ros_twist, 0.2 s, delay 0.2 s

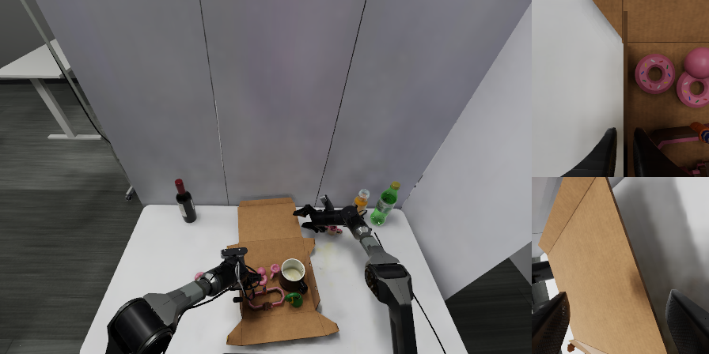R 573 -97 88, 36 73 -58, -21 -54 -82, 66. L 304 125 91, 26 3 -97, 13 -99 0, 12. Camera -46 32 945, 71 2 -71, 3 -100 1

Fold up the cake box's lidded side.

right_twist: {linear: {x: 0.026, y: 0.042, z: -0.040}, angular: {x: 0.03, y: -0.01, z: 0.05}}
right_gripper: {position: 0.066}
left_twist: {linear: {x: -0.001, y: 0.007, z: -0.004}, angular: {x: -0.01, y: 0.00, z: 0.02}}
left_gripper: {position: 0.000}
